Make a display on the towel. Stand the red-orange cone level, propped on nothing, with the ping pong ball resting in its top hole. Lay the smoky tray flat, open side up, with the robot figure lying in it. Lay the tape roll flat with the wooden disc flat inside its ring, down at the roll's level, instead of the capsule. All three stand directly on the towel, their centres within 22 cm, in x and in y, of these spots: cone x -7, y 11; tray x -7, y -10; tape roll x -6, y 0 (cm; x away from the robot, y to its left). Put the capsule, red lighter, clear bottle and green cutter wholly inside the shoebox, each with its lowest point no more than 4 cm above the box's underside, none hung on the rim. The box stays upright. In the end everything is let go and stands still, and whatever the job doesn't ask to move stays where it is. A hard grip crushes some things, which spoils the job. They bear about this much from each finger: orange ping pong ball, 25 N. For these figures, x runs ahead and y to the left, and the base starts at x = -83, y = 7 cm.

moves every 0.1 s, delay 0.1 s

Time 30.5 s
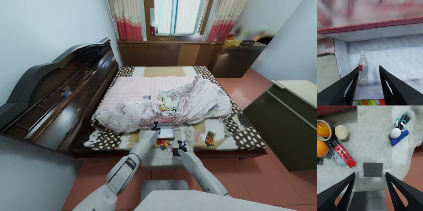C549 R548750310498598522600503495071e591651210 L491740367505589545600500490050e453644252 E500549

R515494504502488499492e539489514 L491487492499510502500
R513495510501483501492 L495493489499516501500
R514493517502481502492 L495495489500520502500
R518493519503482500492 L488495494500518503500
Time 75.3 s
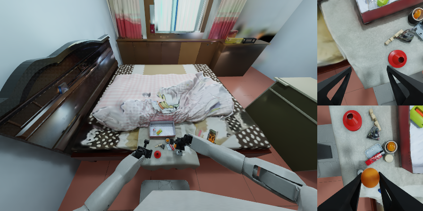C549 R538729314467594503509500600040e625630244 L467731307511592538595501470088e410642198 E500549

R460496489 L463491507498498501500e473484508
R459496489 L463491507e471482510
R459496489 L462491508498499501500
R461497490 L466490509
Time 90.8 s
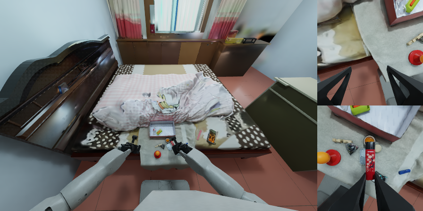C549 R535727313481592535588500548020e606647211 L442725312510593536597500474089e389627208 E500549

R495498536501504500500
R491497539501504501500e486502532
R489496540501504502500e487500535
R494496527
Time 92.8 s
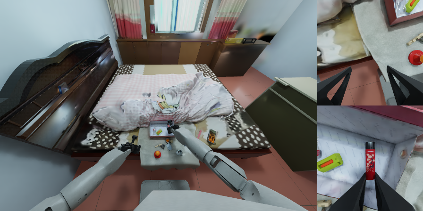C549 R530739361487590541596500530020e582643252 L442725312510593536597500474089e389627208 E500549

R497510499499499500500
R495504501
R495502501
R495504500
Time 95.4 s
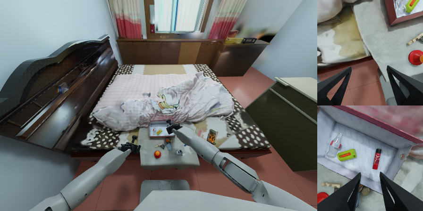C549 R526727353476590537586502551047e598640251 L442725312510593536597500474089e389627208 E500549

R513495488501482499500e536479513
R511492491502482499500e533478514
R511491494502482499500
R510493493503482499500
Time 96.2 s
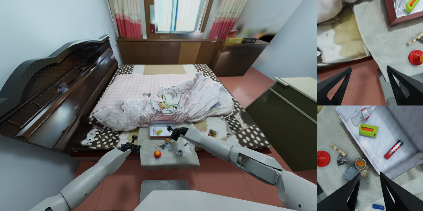C549 R531728339461590519548502588047e617628257 L442725312510593536597500474089e389627208 E500549

R507495490501482499500
R506497490501483499500
R504497496501489499500
R502500500501495498500
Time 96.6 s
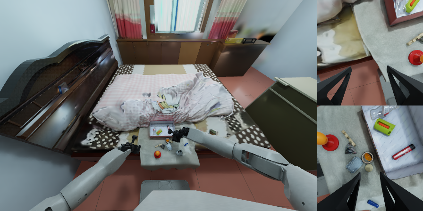C549 R533728334459591511528501596047e620623261 L442725312510593536597500474089e389627208 E500549

R502505500500498496500
R500507498499498496500
R499508498499498496500
R497504500499498497500
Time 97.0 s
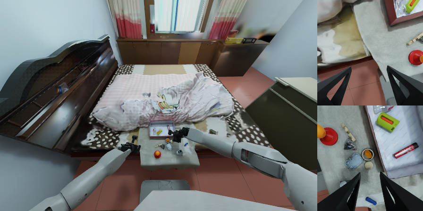C549 R534730333464593509525500597047e619623262 L442725312510593536597500474089e389627208 E500549

R497504501499499497500
R498505501500500497500
R498503501
R497501499
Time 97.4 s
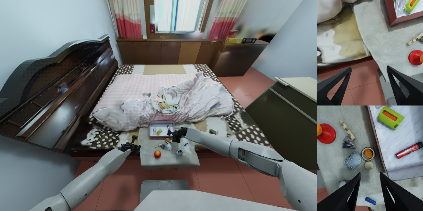C549 R534732333467594508524501597047e617623263 L442725312510593536597500474089e389627208 E500549

hold
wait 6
R499506500
R498512500
R496513499
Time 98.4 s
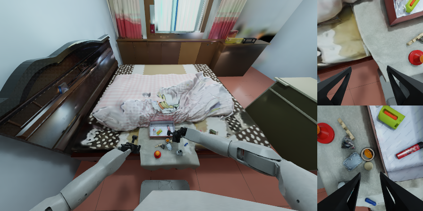C549 R534734335468594509525500597047e616624264 L442725312510593536597500474089e389627208 E500549

R494510496
R495509495
R497508497
R497507499
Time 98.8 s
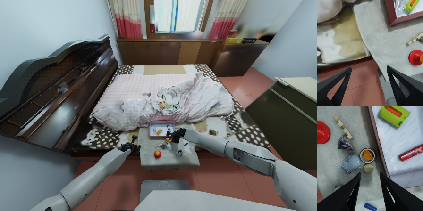C549 R533737334468594508525500597047e613626264 L442725312510593536597500474089e389627208 E500549

R497507499
R497508498
R497505497
R498502497
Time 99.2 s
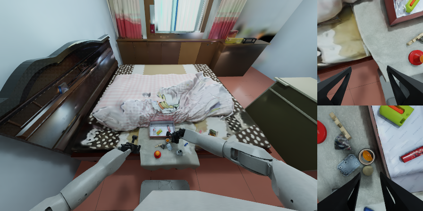C549 R532740334468594508525500597047e611627264 L442725312510593536597500474089e389627208 E500549

R499500498
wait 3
R500505497
R500510496
R500514496
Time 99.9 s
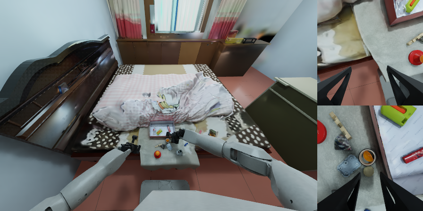C549 R532741334467594509524500597047e610627264 L442725312510593536597500474089e389627208 E500549

R499515496
R498513498
R498511500
R498506500499500500495
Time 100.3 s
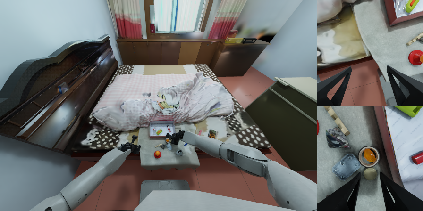C549 R532747333467594508524500597047e607629263 L442725312510593536597500474089e389627208 E500549

R499501500499500500495
R499499500500500500492
R500499500500500500492
R500498500500500500492
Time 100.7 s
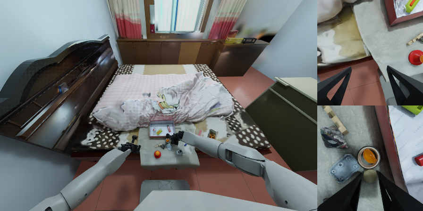C549 R532748333467594508524500597035e606630263 L442725312510593536597500474089e389627208 E500549

R500499500500500500492
R501499500500500500492
R501499500500500500492
R501499501500500500495
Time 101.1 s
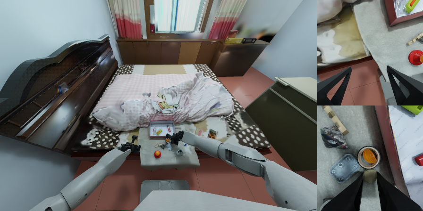C549 R532748333467594508524500597031e606630263 L442725312510593536597500474089e389627208 E500549

R500499501500500500495
R499489500500500500506
R500480500
R500467500
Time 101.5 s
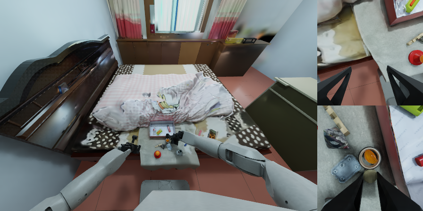C549 R530745331467594507523501597031e608628263 L442725312510593536597500474089e389627208 E500549

R505460504
R507463507
R506471507
R503485502
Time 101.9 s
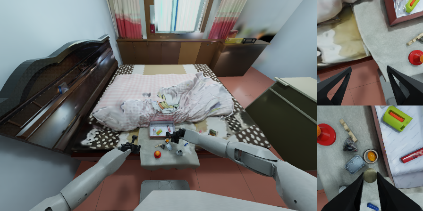C549 R531732333467594509524499597031e615625263 L442725312510593536597500474089e389627208 E500549

R502495499e503500496
Re500502496
R501501497
R501501497
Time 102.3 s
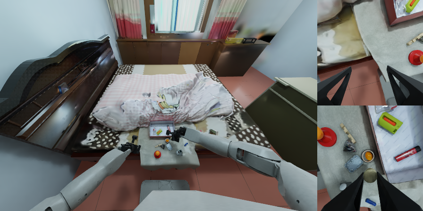C549 R531731333467594509524500597031e616624263 L442725312510593536597500474089e389627208 E500549

R501500498
hold
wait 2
R496499491500504500500
R492499482500508500500
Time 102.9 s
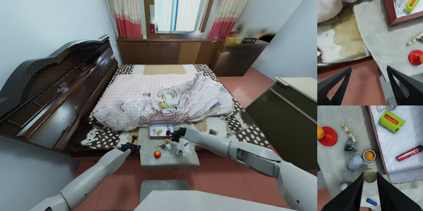C549 R531731333468594509525500597031e616625262 L442725312510593536597500474089e389627208 E500549

R487501468499511501500
R485503459498512501500
R487503461498511500500
R487503462499511500500
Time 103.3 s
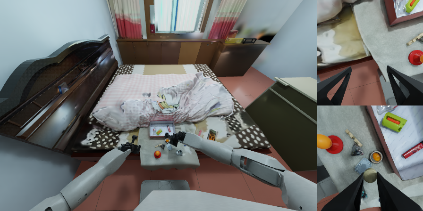C549 R526730321470594514541500591031e618630252 L442725312510593536597500474089e389627208 E500549

R485501464500513500500
R484500465499512501500
R483512460497510501500
R483519464498510501500
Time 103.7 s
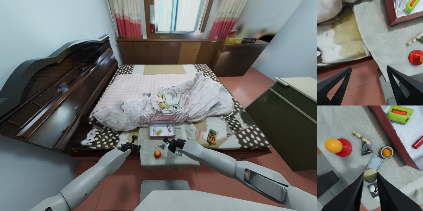C549 R523731310473594520556499583031e617636240 L442725312510593536597500474089e389627208 E500549

R482519470499509501500e486513479
R487521480499505501500e490506494
R494520494
R501514509
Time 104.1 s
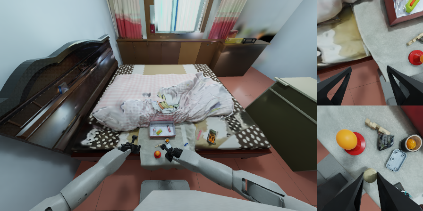C549 R518741298474595519562502578031e613640233 L442725312510593536597500474089e389627208 E500549

R500509511
R497508506
R495507503
R495503501
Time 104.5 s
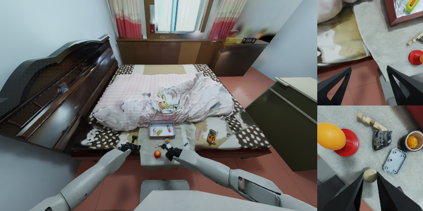C549 R519745301475595520563500578031e611641235 L442725312510593536597500474089e389627208 E500549

R496502503e499497509
R497504503e500496510
R500505506
R501504508
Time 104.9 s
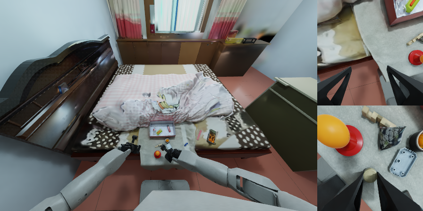C549 R518747300474595519562501579031e610641236 L442725312510593536597500474089e389627208 E500549

R498501506501500501517
R496499504501500501517
R496498503501500501512
R497498503
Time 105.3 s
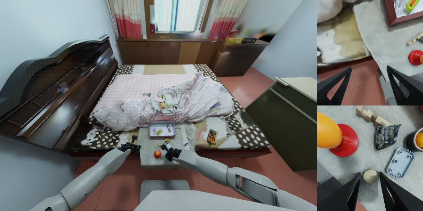C549 R519748301474594520562500578047e610641237 L442725312510593536597500474089e389627208 E500549

R497498503
R498498503
R498498502
R498498502
hold
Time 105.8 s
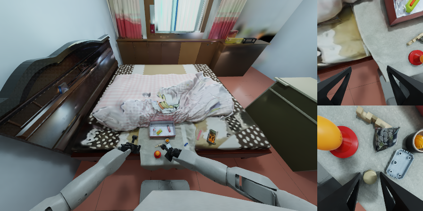C549 R519748302474594521563500578047e610641237 L442725312510593536597500474089e389627208 E500549

hold
hold
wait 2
R501490500
R500481500
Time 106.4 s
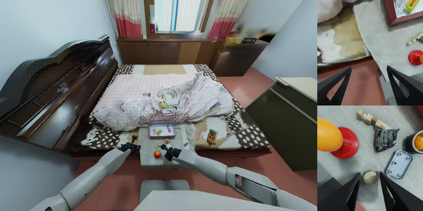C549 R518747302474594521562500578047e611640237 L442725312510593536597500474089e389627208 E500549

R500466502501501501500
R505457506501502502500
R510468518501504501516
R513485528501507500516
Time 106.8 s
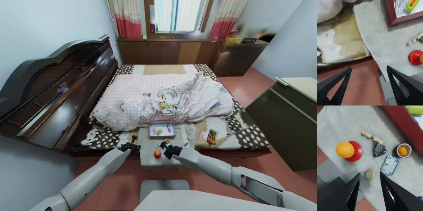C549 R517732306470593523564501577054e614639237 L442725312510593536597500474089e389627208 E500549

R512496528501507500509
R504498528501507501500e495496515
R503498534501508501500e492497518
R503497538502507501500
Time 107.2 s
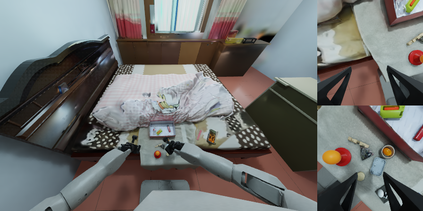C549 R521733316473593526572501570062e613638240 L442725312510593536597500474089e389627208 E500549

R503497535502507501500
R502499524501505501500
R501501517501504501500
R500500513500503501500
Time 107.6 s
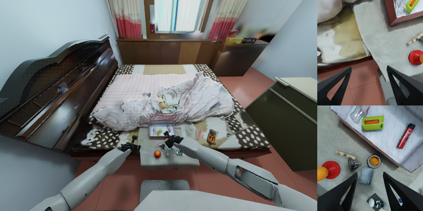C549 R522732328474591532577499564062e610638245 L442725312510593536597500474089e389627208 E500549

R501500511500503501500e498496510
R501498509e500495510
R503496511501502500500
R504498510
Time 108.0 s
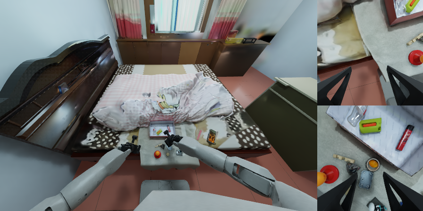C549 R521732331474591532578501562062e609637247 L442725312510593536597500474089e389627208 E500549

R503501508500502500500
R500500508500502500500
R499498507
R498498505e500496507
